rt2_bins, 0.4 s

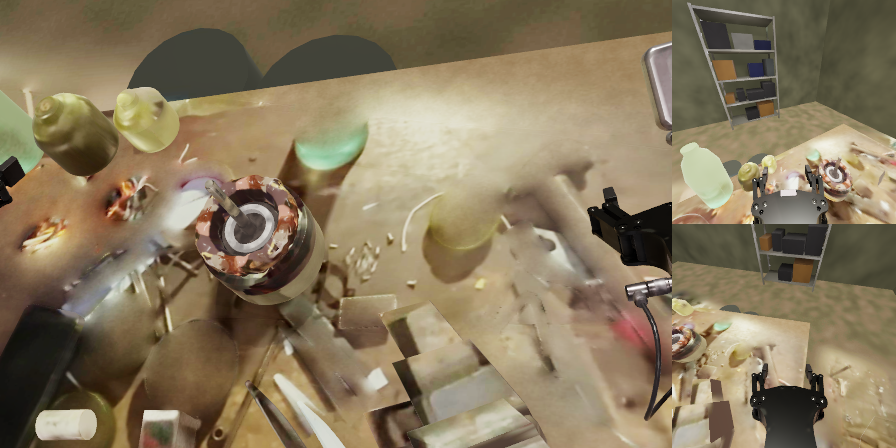R 462 -208 147, 78 22 -59, 26 -97 -2, 71. L 458 323 225, 88 -34 -32, -37 -93 -1, 71. Camera 156 -217 715, 42 36 -83, 16 -93 -33

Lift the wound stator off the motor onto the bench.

0 129 159 155 122 133 183 0 130 117 119 143 141 84 0
